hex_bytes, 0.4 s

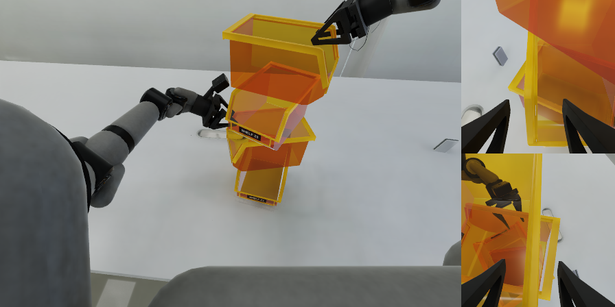R 202 186 553, -71 61 35, 44 0 90, 50. L 6 432 571, 86 50 13, 15 0 -99, 48. Base. Camera 667, 0 72 70, 100 0 0

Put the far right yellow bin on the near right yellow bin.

92C8206317C27F780C6F97A97D96D781D7FC7EE6F9800800800
